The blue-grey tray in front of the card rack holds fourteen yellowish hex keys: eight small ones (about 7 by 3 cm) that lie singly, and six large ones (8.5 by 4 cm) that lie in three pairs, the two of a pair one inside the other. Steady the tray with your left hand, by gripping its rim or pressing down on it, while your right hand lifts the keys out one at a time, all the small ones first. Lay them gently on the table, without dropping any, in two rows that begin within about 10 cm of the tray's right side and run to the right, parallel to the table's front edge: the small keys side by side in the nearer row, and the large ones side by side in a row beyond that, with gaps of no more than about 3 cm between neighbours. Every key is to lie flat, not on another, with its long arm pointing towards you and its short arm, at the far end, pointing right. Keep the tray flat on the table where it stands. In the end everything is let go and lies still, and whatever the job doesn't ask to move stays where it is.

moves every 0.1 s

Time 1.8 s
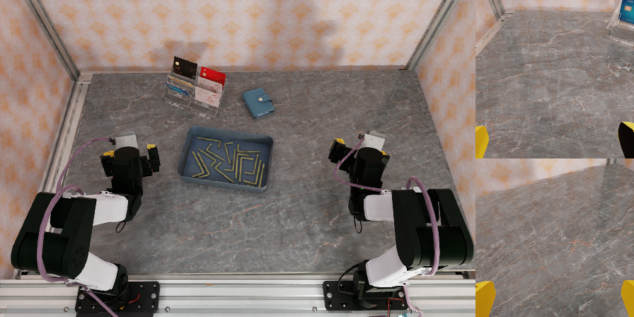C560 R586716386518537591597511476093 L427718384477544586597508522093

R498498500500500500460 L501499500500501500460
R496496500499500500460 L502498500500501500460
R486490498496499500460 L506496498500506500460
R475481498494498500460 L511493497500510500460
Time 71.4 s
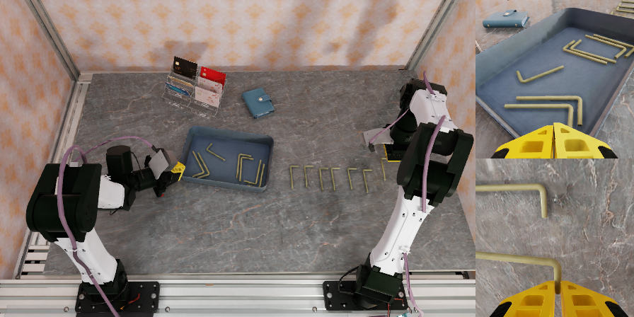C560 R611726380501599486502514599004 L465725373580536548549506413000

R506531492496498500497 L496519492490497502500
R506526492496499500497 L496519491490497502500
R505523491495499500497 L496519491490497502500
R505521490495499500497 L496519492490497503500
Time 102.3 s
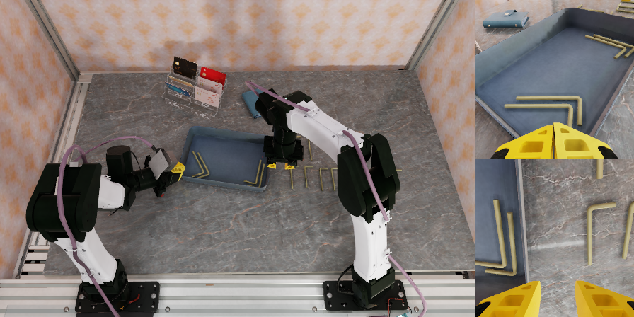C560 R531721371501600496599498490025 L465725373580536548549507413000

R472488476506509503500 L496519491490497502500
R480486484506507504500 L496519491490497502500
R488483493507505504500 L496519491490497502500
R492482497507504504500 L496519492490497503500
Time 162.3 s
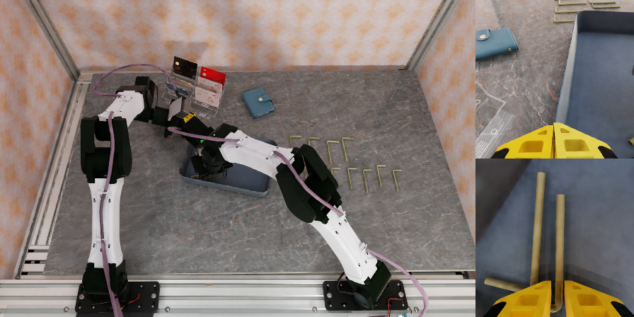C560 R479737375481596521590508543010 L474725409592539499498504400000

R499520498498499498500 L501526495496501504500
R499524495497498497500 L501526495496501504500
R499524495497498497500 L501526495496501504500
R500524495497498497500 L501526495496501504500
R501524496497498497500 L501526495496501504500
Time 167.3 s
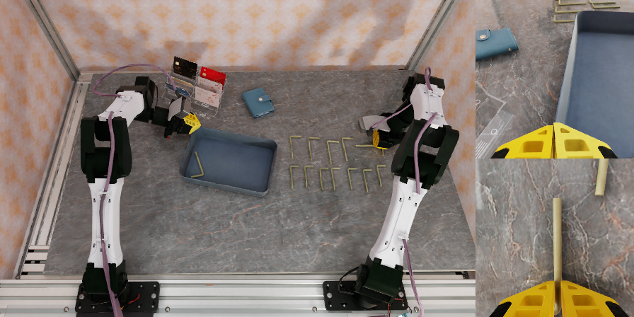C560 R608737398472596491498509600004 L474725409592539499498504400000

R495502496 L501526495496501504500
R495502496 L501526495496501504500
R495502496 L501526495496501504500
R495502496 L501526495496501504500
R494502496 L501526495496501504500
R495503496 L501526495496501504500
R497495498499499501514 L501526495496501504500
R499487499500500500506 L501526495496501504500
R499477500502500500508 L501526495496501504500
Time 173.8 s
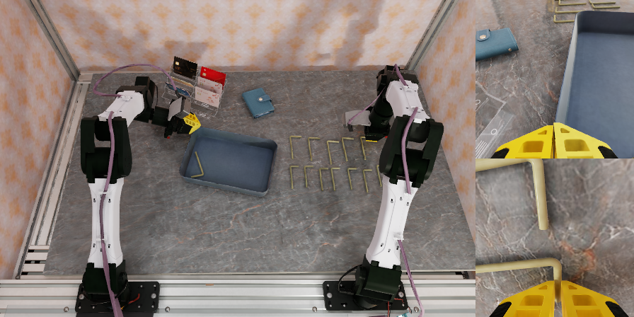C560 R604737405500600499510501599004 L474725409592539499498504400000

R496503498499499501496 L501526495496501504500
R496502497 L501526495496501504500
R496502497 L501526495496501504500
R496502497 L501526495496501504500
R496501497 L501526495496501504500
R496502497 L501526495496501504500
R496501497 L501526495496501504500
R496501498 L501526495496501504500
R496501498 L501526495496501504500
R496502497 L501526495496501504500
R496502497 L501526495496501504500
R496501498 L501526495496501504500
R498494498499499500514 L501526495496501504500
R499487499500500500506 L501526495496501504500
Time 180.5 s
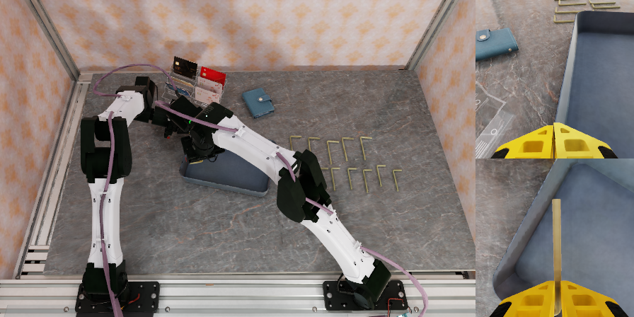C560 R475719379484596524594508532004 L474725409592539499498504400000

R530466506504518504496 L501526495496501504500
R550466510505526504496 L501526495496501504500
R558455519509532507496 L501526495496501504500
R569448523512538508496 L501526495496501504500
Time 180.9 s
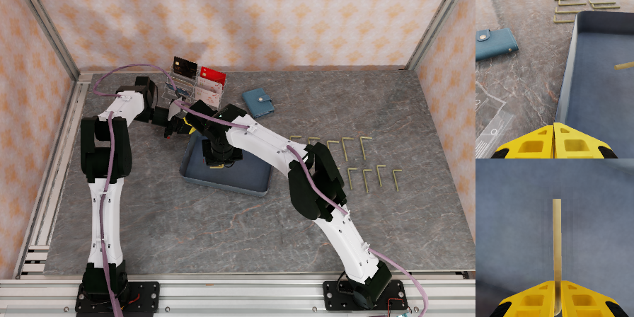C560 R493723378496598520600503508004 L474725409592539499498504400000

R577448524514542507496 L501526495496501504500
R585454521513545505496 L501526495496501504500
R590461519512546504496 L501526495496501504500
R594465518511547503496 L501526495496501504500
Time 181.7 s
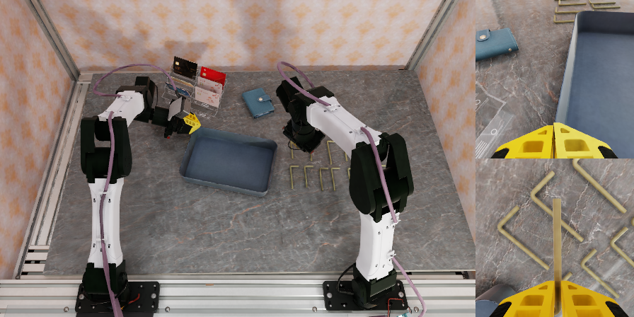C560 R549719388517596520568503427004 L474725409592539499498504400000

R598469506508546498496 L501526495496501504500
R598470501506546497496 L501526495496501504500
R596471499504545496496 L501526495496501504500
R589471504505542496496 L501526495496501504500
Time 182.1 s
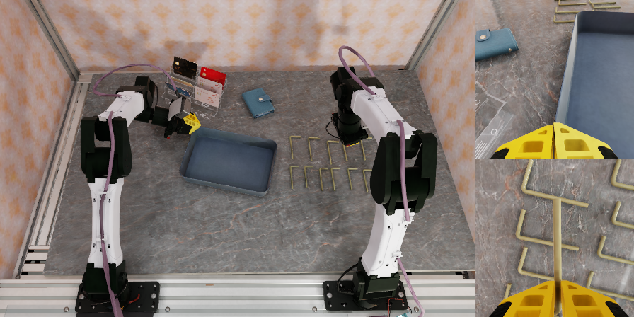C560 R585716392527596511519506402004 L474725409592539499498504400000

R583477508505539496496 L501526495496501504500
R572497507503534496496 L501526495496501504500
R563510506502530497496 L501526495495501504500
R548519504501522497496 L501526495496501504500
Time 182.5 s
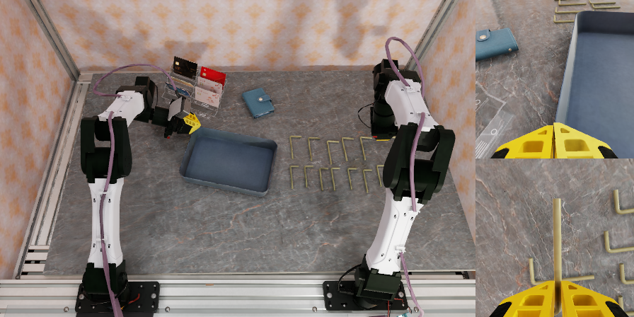C560 R609720395530596502483508402004 L474725409592539499498504400000

R538522505502517496496 L501526495496501504500
R526518506504511496496 L501526495496501504500
R520515507504507495496 L501526495495501504500
R513512504503504496496 L501526495496501504500
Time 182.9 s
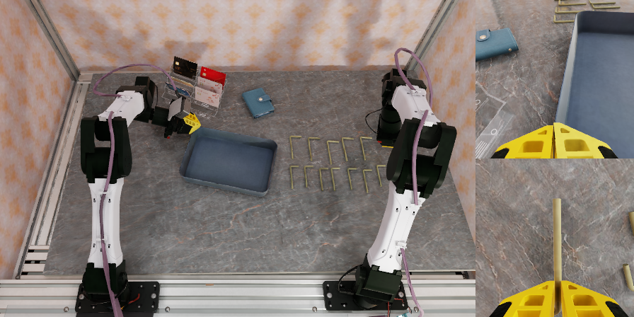C560 R616730396530596499471508405004 L474725409592539499498504400000

R510512501502503496496 L501526495496501504500
R507508499501502496496 L501526495496501504500
R507504499501501496496 L501526495496501504500
R507501500501501496496 L501526495496501504500
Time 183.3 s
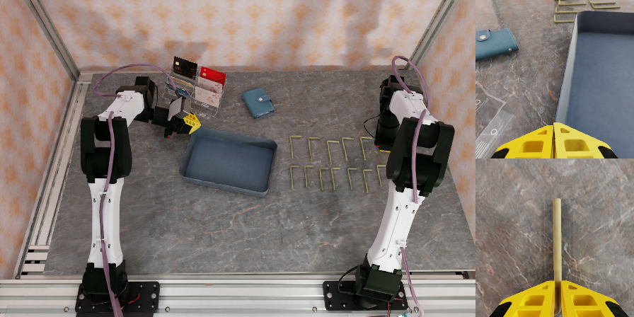C560 R617735396530596499470508405004 L474725409592539499498504400000

R507501500501501496496 L501526495496501504500
R503503498500500498496 L501526495496501504500
R500504497499500499496 L501526495496501504500
R500502497 L501526495496501504500
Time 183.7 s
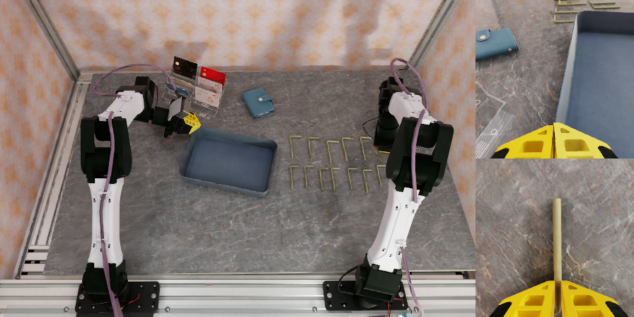C560 R617737396530595499470508405004 L474725409592539499498504400000

R500502496 L501526495496501504500
R500501497 L501526495496501504500
R500501496 L501526495496501504500
R500501496 L501526495495501504500
R500501497 L501526495496501504500
R500501497 L501526495496501504500
R500501497 L501526495496501504500
R500494498499500500514 L501526495496501504500
R499487499500500500506 L501526495496501504500
R499475499500500500507 L501526495496501504500
R499464498 L501526495496501504500
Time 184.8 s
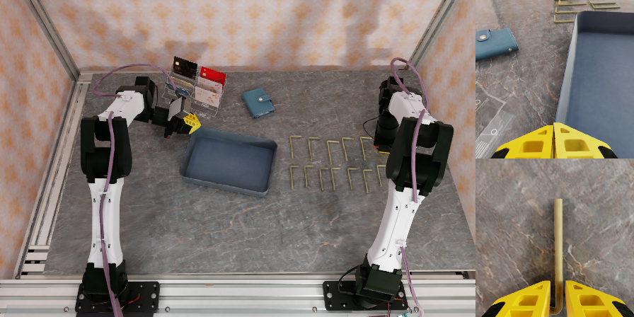C560 R617737396530595499470509405011 L474725409592539499498504400000

R497443498497487502514 L501526495496501504500
R495426498496475503512 L501526495496501504500
R495435504497458503506 L501526495496501504500
R495446509501447501500 L501526495496501504500
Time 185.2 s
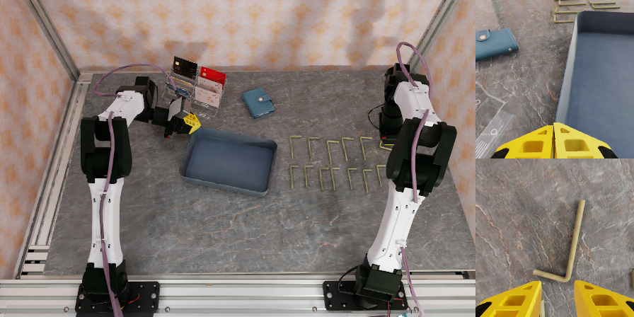C560 R616726399527596502492505400024 L474725409592539499498504400000

R495456512503436499500 L501526495496501504500
R495461516506429496500 L501526495496501504500
R496467520509426492500 L501526495496501504500
R497471524512425489500 L501526495496501504500
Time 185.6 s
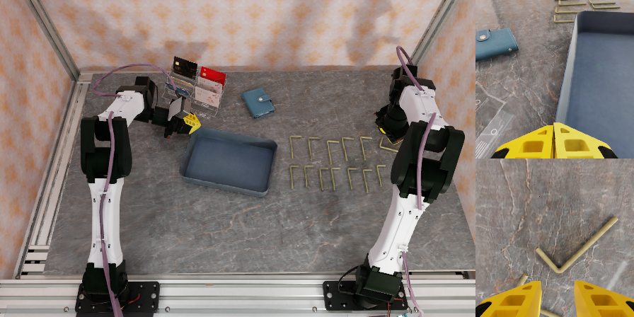C560 R615725400520597512544502410024 L474725409592539499498504400000

R498480524514435488500 L501526495496501504500
R499487524515444488500 L501526495496501504500
R499492520514460490500 L501526495496501504500
R500492517514471492500 L501526495496501504500
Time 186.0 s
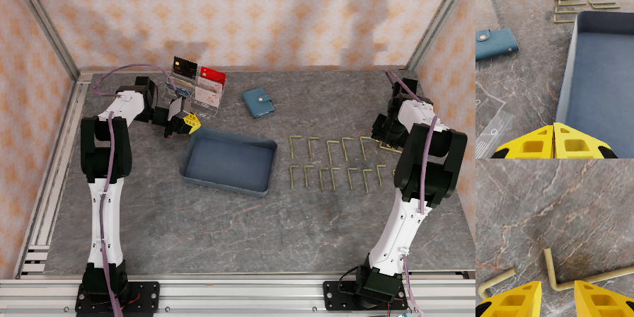C560 R613733400514596522584500446024 L474725409592539499498504400000

R501488517513482494500 L501526495496501504500
R502486516512489496500 L501526495496501504500
R501488513510493498500 L501526495496501504500
R501489509508496499500 L501526495496501504500
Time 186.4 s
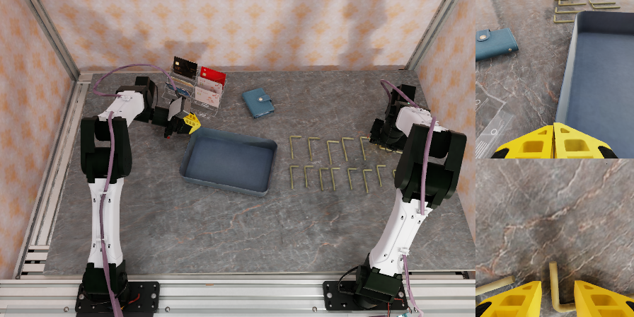C560 R613737401514595528591500458024 L474725409592539499498504400000

R501491509508497499500 L501526495496501504500
R500494507506497499500 L501526495496501504500
R500498505504498499500 L501526495496501504500
R500502502502499499500 L501526495496501504500
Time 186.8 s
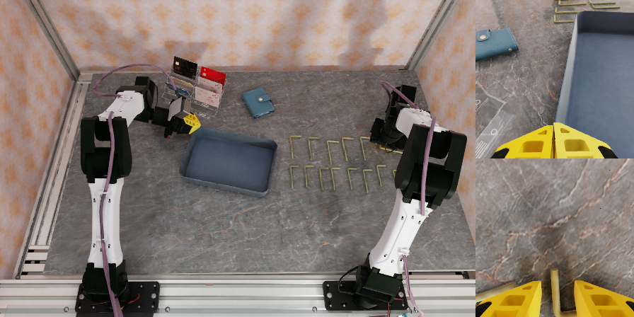C560 R614737402514594531591500458024 L474725409592539499498504400000

R500502501 L501526495496501504500
L501526495496501504500
L501526495496501504500
L501526495496501504500
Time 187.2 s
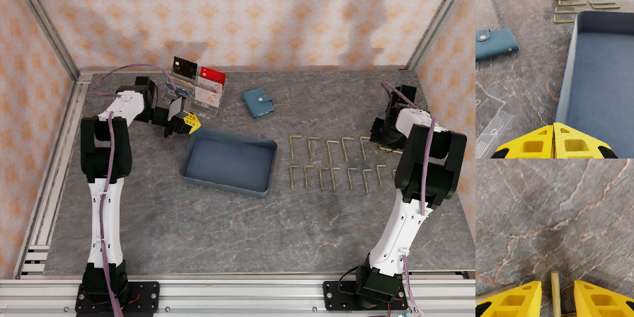C560 R614737403514594532591500458024 L474725409592539499498504400000

R499502500 L501526495496501504500
R499502499 L501526495496501504500
R499502499 L501526495496501504500
R499502499 L501526495496501504500
R499502498500499500475 L501526495496501504500
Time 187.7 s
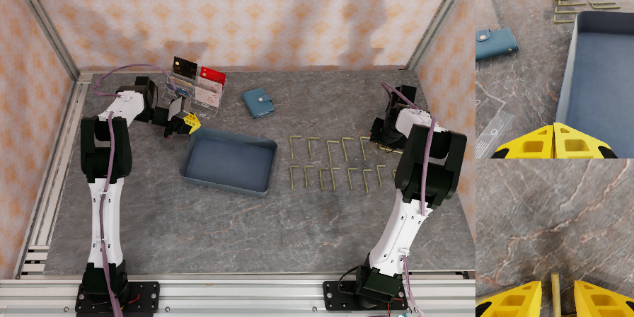C560 R614737403515593533591501458016 L474725409592539499498504400000

R499503498500500500475 L501526495496501504500
R498504497499499500491 L501526495496501504500
R498505497 L501526495496501504500
R498505497 L501526495496501504500
R498505497 L501526495496501504500
R498504497 L501526495496501504500
R498505497 L501526495496501504500
R498504497 L501526495496501504500
R498505497 L501526495496501504500
R498505497 L501526495496501504500
R498505497 L501526495496501504500
R499491498499500500496 L501526495496501504500
R499477499500500500496 L501526495496501504500
R500453492497506500496 L501526495496501504500
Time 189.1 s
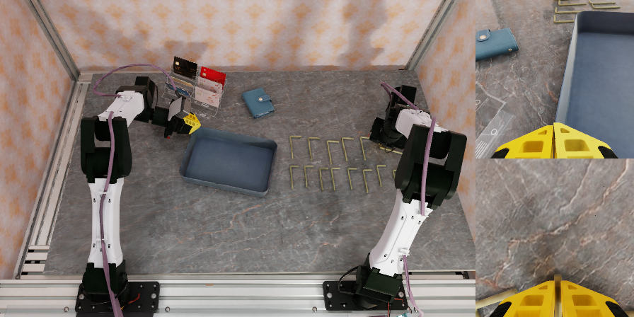C560 R614737403515593532591500458004 L474725409592539499498504400000

R500429485494512501496 L501526495496501504500
R505425491498526499496 L501526495496501504500
R511428499504538495496 L501526495496501504500
R512445495504550493496 L501526495496501504500
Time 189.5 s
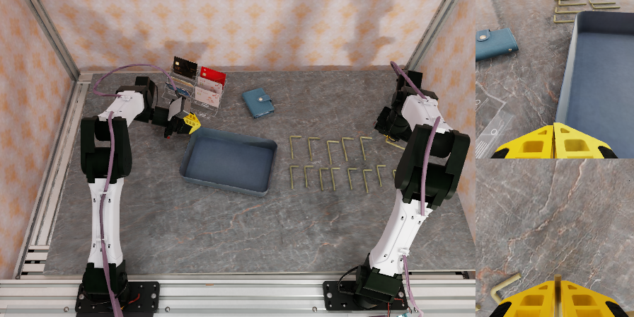C560 R616727402518595525582499442004 L474725409592539499498504400000

R508457492503558493496 L501526495496501504500
R507472494503562493496 L501526495496501504500
R508489494502565493496 L501526495496501504500
R508506495501558494496 L501526495496501504500
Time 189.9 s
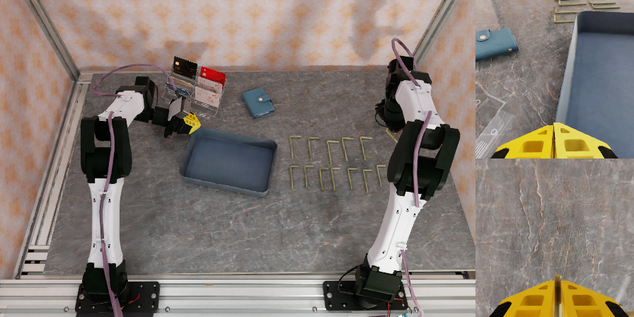C560 R618722405534593512533500406004 L474725409592539499498504400000

R508512496501550495496 L501526495496501504500
R506511497501537495496 L501526495496501504500
R505507500502526495496 L501526495496501504500
R503502500502516495496 L501526495496501504500
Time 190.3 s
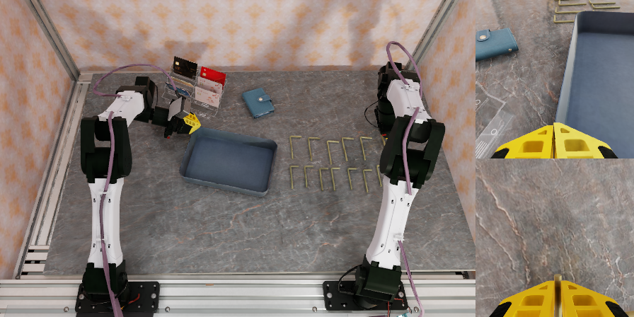C560 R619733406536593499497500400004 L474725409592539499498504400000

R503500500501509495496 L501526495496501504500
R502496501501504495496 L501526495496501504500
R502495502501502495496 L501526495496501504500
R502495502501501495496 L501526495496501504500
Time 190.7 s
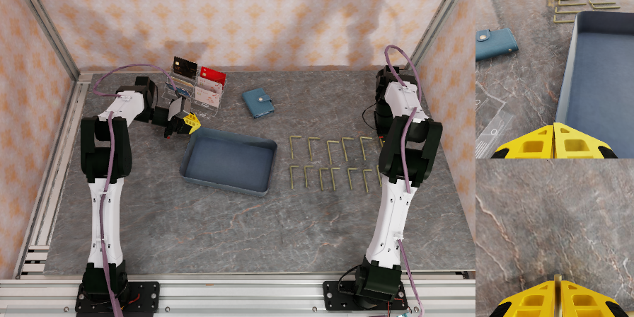C560 R620736406536593497492500400004 L474725409592539499498504400000

R502498501500500495496 L501526495496501504500
R500502498499500498496 L501526495496501504500
R499504496498500500496 L501526495496501504500
R499502496 L501526495496501504500
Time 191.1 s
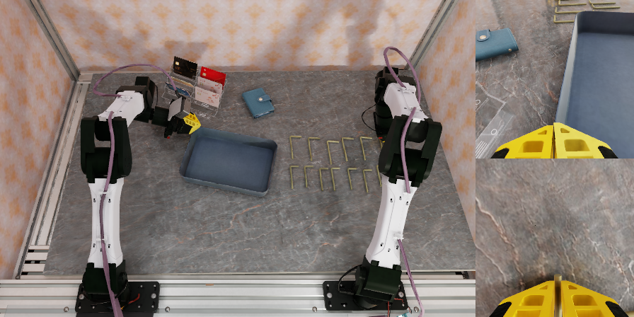C560 R620737406537593498492501400004 L474725409592539499498504400000

R499502496 L501526495496501504500
R498502496 L501526495496501504500
R498502496 L501526495495501504500
R498502496 L501526495496501504500
R498502496 L501526495496501504500
R498502496 L501526495496501504500
R498502496 L501526495496501504500
R499494498499500500514 L501526495496501504500
R499487500500500500506 L501526495496501504500
R499482500 L502522495496501504500
R498478498 L502519495495501504500
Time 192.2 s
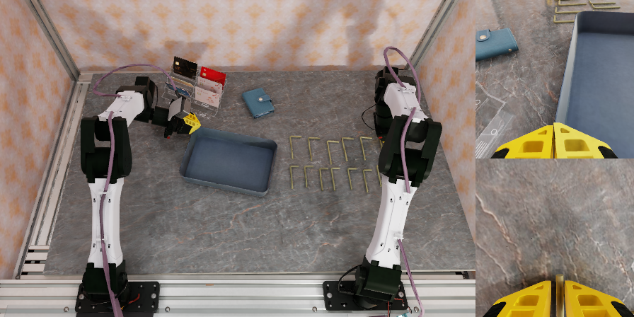C560 R620737406537593498492501400010 L474725409592539499498504400000

R498460499 L504505495496501504500
R498444498 L505492495496501504500
R500429497501499501511 L501477495495501504514
R501425490501499502512 L497462496496501504510
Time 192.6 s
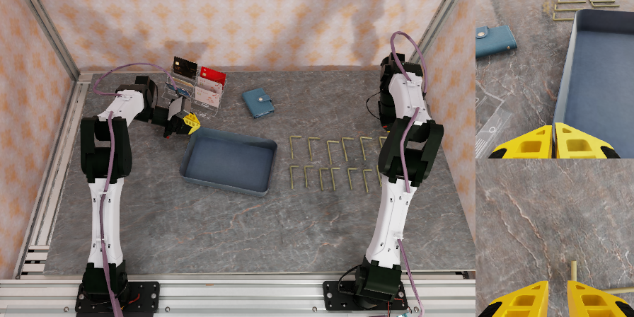C560 R620724410537593503492506401017 L474724408591541498497502400007

R502427483503498505529 L490449497497501502530
R506427479505497507522 L483445496497500500521
R508436478508497508532 L478455493496500500533
R508434482514496507522 L473470492494500500522
